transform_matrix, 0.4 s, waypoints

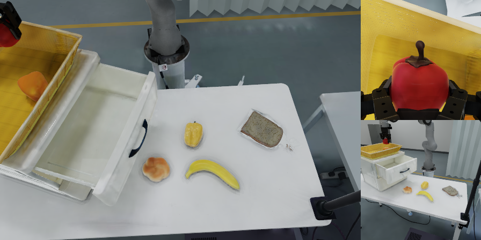R 333 -463 438, -1 -2 -100, 18 98 -3, 56. Camera 939 -54 862, -50 5 -87, 16 99 -3
matrix: -0.983 0.182 -0.013 0.333 0.182 0.983 -0.025 -0.463 0.008 -0.027 -1.000 0.438; gripper: 0.056

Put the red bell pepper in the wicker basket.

matrix: -0.986 0.166 -0.003 0.342 0.166 0.986 -0.003 -0.484 0.003 -0.003 -1.000 0.380; gripper: 0.017
